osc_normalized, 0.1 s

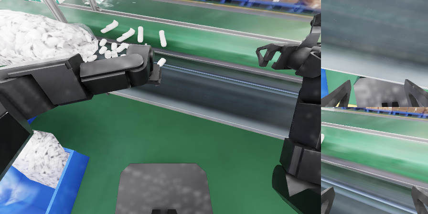R 591 -367 226, 93 2 -38, 3 -100 1, 99. L 564 75 92, 24 -2 -97, -9 -100 0, 69. Base. Camera 219 23 488, 50 0 -87, 0 -100 0

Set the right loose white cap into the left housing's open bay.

[0.000, 0.000, 0.000, 0.000, 0.000, 0.000, -0.98, 0.000, 0.000, 0.000, 0.000, 0.000, 0.000, -0.38, 0.018, 0.024, -0.008]
